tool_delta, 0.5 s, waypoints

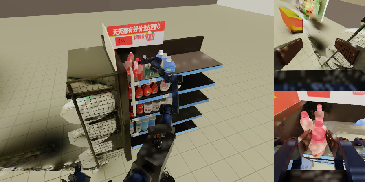R 37 640 1232, -36 48 80, 91 0 40, 35. L -423 935 379, -81 34 49, 40 -30 87, 75. Base. Head -47 0. Camera 847, 0 63 78, 100 0 0

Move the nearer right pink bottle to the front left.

R506493500501501499465 L500500500 B500500500 E500500
